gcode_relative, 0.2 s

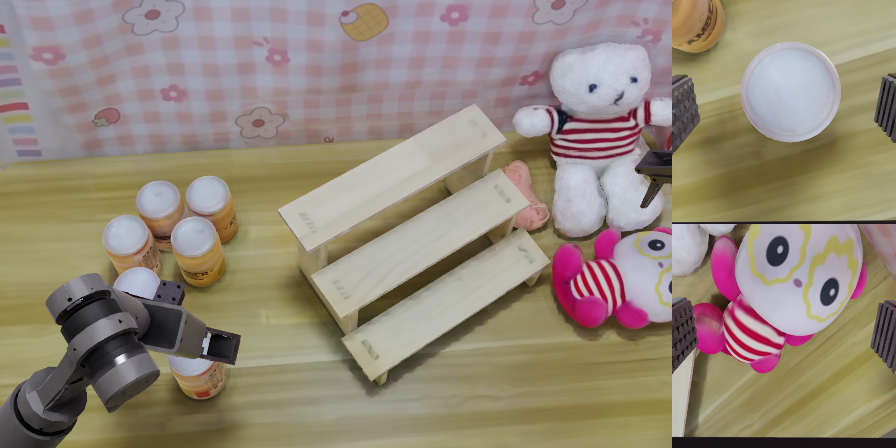R 446 -410 173, -2 0 -100, -69 -72 2, 81. L 345 191 120, 25 -7 -97, -25 -97 1, 81. Camera 21 30 957, 49 -3 -87, -5 -100 0

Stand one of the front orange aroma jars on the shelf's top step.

T2 G91 G1 X-1.6 Y-2.1 Z-9.1
